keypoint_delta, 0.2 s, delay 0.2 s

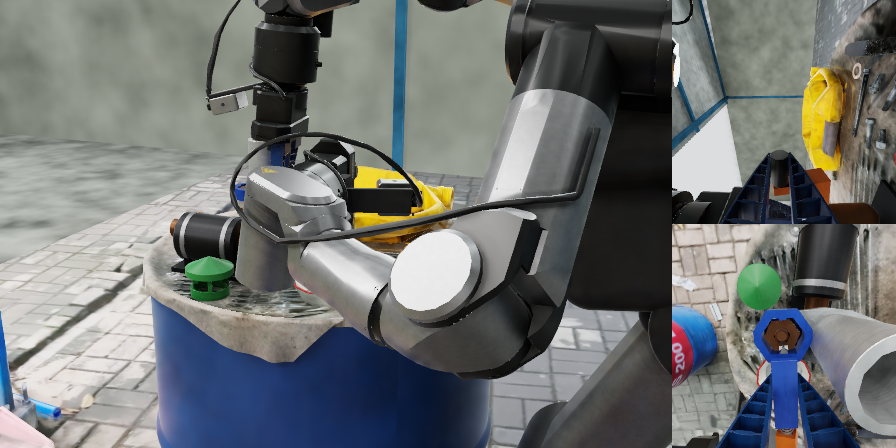R -77 277 1073, -9 100 1, 24 1 97, 22. L 18 244 1040, 33 0 94, 0 100 0, 15. Camera 430, 0 29 96, 100 0 0

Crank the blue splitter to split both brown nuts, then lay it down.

R500500500505500520494500478 L509521537499484500498514500
